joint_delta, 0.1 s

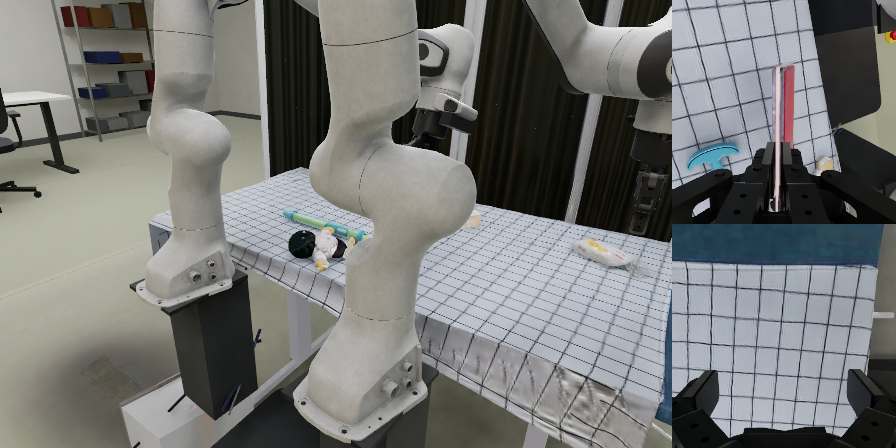R joints -5 -13 -32 -139 -9 128 10, 371 -524 235, 0 0 -100, -100 -9 0, 85. L joints -10 6 -33 -119 -7 108 16, 340 -101 225, -32 7 -94, -93 17 33, 4. Camera -482 -571 520, 70 60 -39, 65 -76 0

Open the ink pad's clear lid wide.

R500500500500500500500501 L485559496518512495498496
